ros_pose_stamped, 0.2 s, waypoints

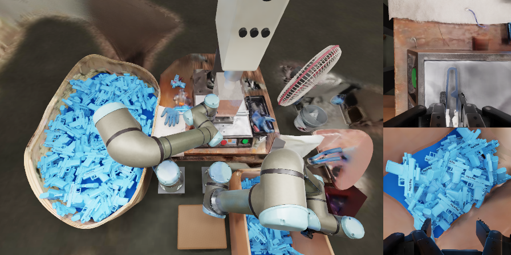R -244 -601 33, 0 0 -100, 75 -66 0, 67. L 306 -85 103, 0 0 -100, 100 1 0, 20. Camera -191 32 1082, 46 -2 -89, -1 -100 2
right_pose: {position: {x: -0.2441, y: -0.6010, z: 0.0325}, orientation: {x: -0.910, y: -0.415, z: -0.001, w: 0.000}}
right_gripper: {position: 0.0668}
left_pose: {position: {x: 0.3059, y: -0.0854, z: 0.1027}, orientation: {x: 0.704, y: 0.710, z: 0.000, w: 0.000}}
left_gripper: {position: 0.0195}

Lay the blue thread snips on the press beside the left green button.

right_pose: {position: {x: -0.2441, y: -0.6011, z: 0.0326}, orientation: {x: -0.910, y: -0.415, z: -0.001, w: 0.001}}
left_pose: {position: {x: 0.3059, y: -0.0854, z: 0.1023}, orientation: {x: 0.704, y: 0.710, z: 0.000, w: 0.000}}
left_gripper: {position: 0.0549}
